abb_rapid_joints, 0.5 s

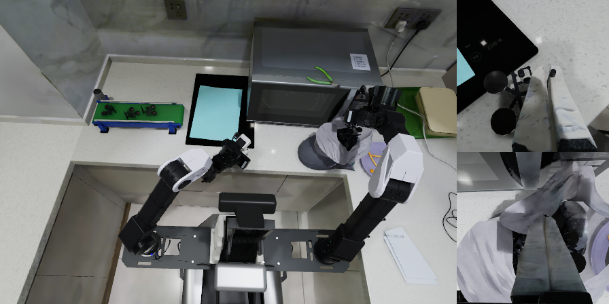R joints -12 112 -92 31 3 -4, 450 -410 226, 64 -7 -77, -11 -99 0, 4. L joints -46 132 -53 -48 -1 -4, 372 -27 64, 61 -60 -51, -70 -71 0, 4. Camera -105 49 970, 46 0 -89, 3 -100 2
T_ROB_R: MoveAbsJ [-12.1,112.4,-92.1,30.6,3.4,-4.2], vmax, fine, tool0;
T_ROB_R: g_MoveTo 3.6;
T_ROB_L: MoveAbsJ [-45.5,131.6,-53.2,-48.5,-1.2,-3.9], vmax, fine, tool0;
T_ROB_L: g_MoveTo 3.8;

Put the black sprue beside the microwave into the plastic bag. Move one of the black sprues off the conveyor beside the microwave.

T_ROB_R: MoveAbsJ [-14.0,114.1,-85.7,22.7,3.7,-4.7], vmax, fine, tool0;
T_ROB_R: g_MoveTo 0.0;
T_ROB_L: MoveAbsJ [-49.4,134.9,-55.0,-50.1,0.9,-5.1], vmax, fine, tool0;
T_ROB_L: g_MoveTo 0.0;
